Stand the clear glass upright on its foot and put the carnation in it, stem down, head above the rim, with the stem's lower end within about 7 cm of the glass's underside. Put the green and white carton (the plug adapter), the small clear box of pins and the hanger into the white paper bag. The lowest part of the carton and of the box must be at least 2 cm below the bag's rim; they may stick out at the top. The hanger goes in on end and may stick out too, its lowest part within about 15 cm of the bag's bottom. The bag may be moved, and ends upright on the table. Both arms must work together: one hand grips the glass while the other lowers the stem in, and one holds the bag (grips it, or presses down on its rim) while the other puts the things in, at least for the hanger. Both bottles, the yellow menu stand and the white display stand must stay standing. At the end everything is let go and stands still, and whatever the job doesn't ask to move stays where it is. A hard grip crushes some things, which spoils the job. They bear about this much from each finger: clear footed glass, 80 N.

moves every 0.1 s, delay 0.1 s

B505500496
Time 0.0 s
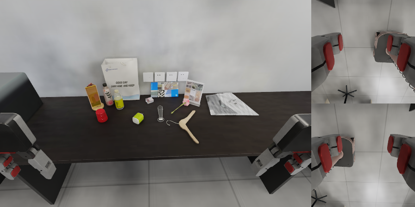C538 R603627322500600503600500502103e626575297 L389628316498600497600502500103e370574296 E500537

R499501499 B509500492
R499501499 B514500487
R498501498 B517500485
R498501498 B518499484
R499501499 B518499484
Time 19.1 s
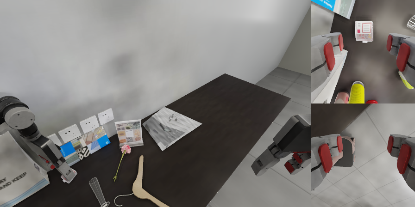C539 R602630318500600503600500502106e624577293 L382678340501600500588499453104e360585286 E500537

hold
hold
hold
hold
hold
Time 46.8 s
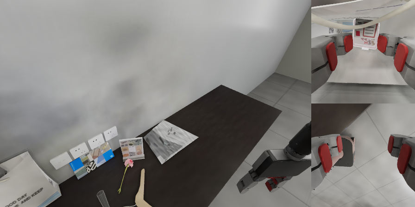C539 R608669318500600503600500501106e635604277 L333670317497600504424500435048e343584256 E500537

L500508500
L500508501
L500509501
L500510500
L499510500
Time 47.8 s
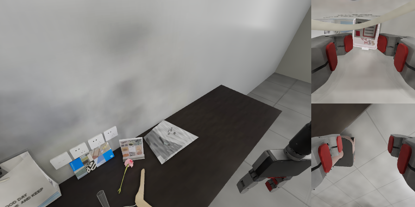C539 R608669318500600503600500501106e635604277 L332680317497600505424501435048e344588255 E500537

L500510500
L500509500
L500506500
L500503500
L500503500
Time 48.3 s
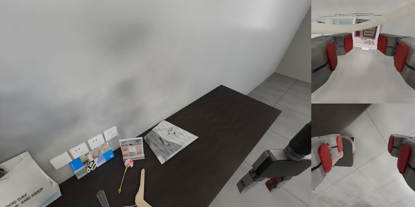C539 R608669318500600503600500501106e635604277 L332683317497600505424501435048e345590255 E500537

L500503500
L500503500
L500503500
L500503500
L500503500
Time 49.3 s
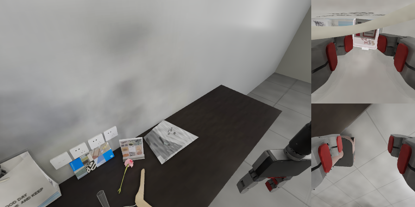C539 R608669318500600503600500501106e635604277 L332687317497600504424501435048e345591254 E500537

L500503500
L500505500
L500508500
L501509500
L501510500
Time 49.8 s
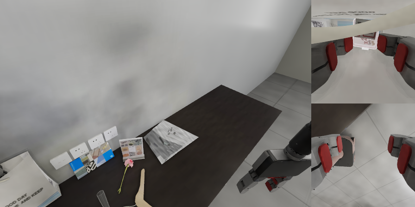C539 R608669318500600503600500501106e635604277 L333690318497600505424501435048e346592254 E500537

L500510500
L500509500
L500509500
L501509500
L501509500
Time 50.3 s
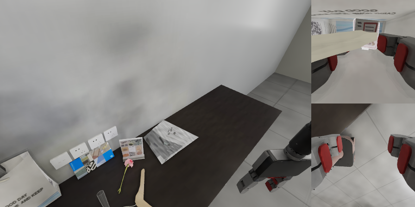C539 R608669318500600503600500501106e635604277 L333695318497600505424501435048e347594254 E500537

L500509500
L500509500
L501509500
L501509500
L500509500
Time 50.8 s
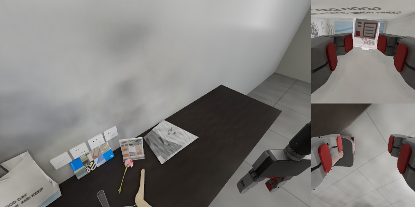C539 R608669318500600503600500501106e635604277 L333700318497600505424501435048e348596254 E500537

L500509500
L501509500
L501509500
L500510500
L500510500
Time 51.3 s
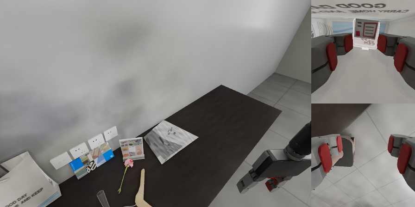C539 R608669318500600503600500501106e635604277 L333705318497600505424501435048e349598255 E500537

L501508500
L501508501
L500509501
L500509500
L501509500
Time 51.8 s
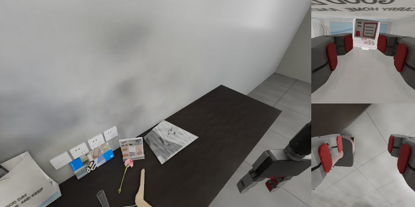C539 R608669318500600503600500501106e635604277 L333710318497600504424501435048e350600255 E500537

L501509500
L500509500
L500509500
L501509500
L501509500
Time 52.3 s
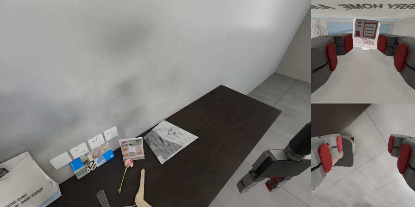C538 R608669318500600503600500501106e635604277 L333715318497600504424501435048e352601256 E500537

L500509501
L500509501
L500508500
L500507500
L501507500
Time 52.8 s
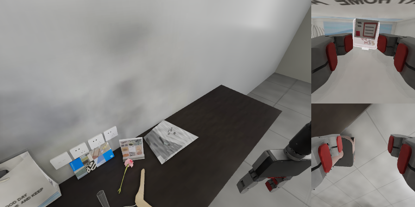C538 R608669318500600503600500501106e635604277 L333719318497600504424501435048e353602257 E500537

L501506501
L500506500
L500505500
L500504500
L500504501
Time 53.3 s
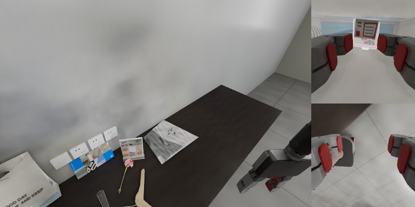C538 R608669318500600503600500501106e635604277 L333722318497600504424501435048e354603258 E500537

L500504500
L501503500
L500503500
L500503501
L500502501
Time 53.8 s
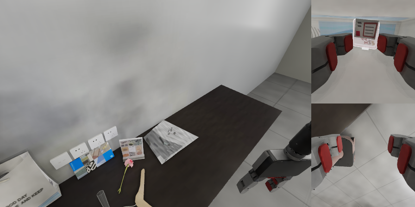C538 R608669318500600503600500501106e635604277 L333724318497600504424501435048e355604259 E500537

L500502500
L500502500
L500502500
L500502500
L500502501
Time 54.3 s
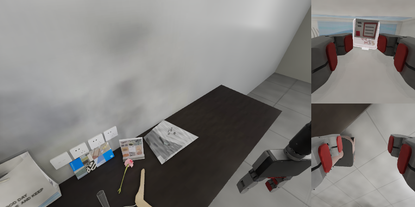C538 R608669318500600503600500501106e635604277 L333726318497600504424501435048e355604260 E500537

L500502501
L500502500
L501502500
L501502500
hold
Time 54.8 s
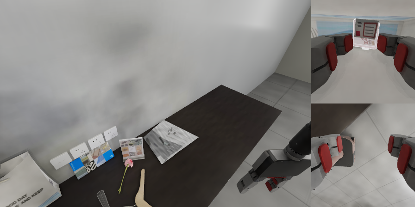C538 R608669318500600503600500501106e635604277 L334727318497600504424501435048e356604260 E500537

hold
hold
hold
L500500501500500500540
L500500500500500500540
L500499500500500500535
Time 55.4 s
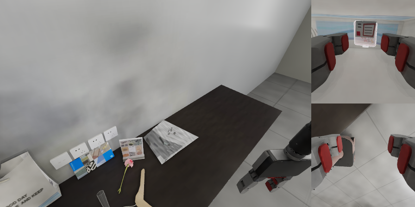C538 R608669318500600503600500501106e635604277 L334727318497600504424501435086e356604260 E500537

L500499501500500500522
L500500500500500500508
hold
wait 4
L500492500
L500485500
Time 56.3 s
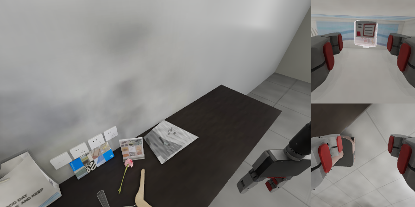C538 R608669318500600503600500501106e635604277 L334726318497600504424501436106e355603259 E500537

L499468501
L500455501
L498450502
L499450500
L499450501
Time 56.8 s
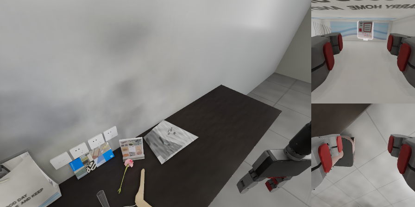C539 R608669318500600503600500501106e635604277 L334704318497600504424500435106e349597256 E500537

L499450501
L499449501
L499449502
L499450502
L499449502
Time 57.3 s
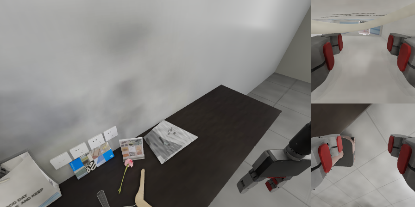C539 R608669318500600503600500501106e635604277 L334678318497600504424500435106e344587256 E500537

L499449502
L499449502
L500449502
L500449502
L503450498
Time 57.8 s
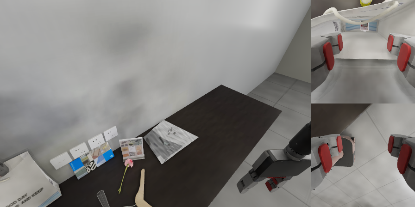C539 R608669318500600503600500501106e635604277 L334651318497600504424500435106e342575260 E500537

L507451493
L505472496
L501492501
hold
hold
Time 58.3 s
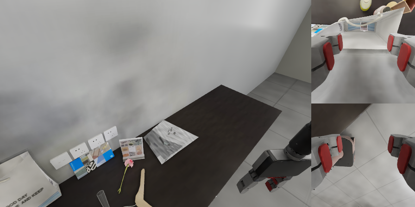C539 R608669318500600503600500501106e635604277 L335639316497600504424500435106e342568262 E500537

hold
L507500503500503500500e502503504
L525500512502509499500e507511512
L547499522504517498500e514521521
L562496529507522497500e521527528
L570491532510524497500e528529532
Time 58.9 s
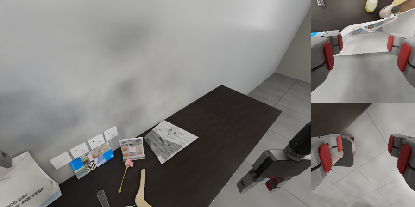C539 R608669318500600503600500501106e635604277 L352639323501600510412505453106e347575269 E500537

L570486531512523497500e533528532
L563484526512520498500e533523529
L549484520511515498500e528516522
L531489512507509498500e519510513
L512496504503503499500e508504505
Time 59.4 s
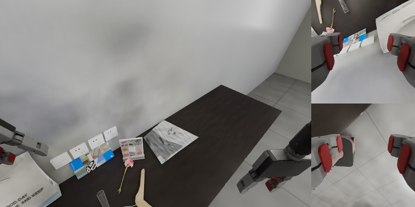C539 R608669318500600503600500501106e635604277 L380632335510596526402514485106e360585281 E500537

L502499501
hold
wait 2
L501503500499499500500e501501500
L502510500498496499500e503505500
L503519499496492499500e507511500
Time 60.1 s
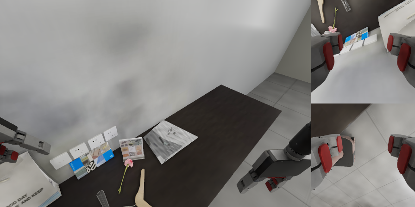C539 R608669318500600503600500501106e635604277 L381633335510596527403515483106e363588282 E500537

L505529497494488499500e511516500
L508538495492485499500e514522499
L509546492491482499500e517526497
L510553489491479500500e520530494
L512557484491478501500e522533491
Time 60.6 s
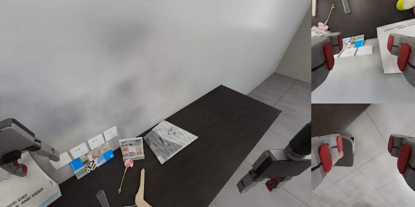C539 R608669318500600503600500501106e635604277 L384654332505599516414512451106e370599280 E500537

L513560479490477502500e525534488
L514561475491476504500e528534484
L516561471493476505500e530535479
L518559467494477506500e531534475
L519556464495477506500e532531472
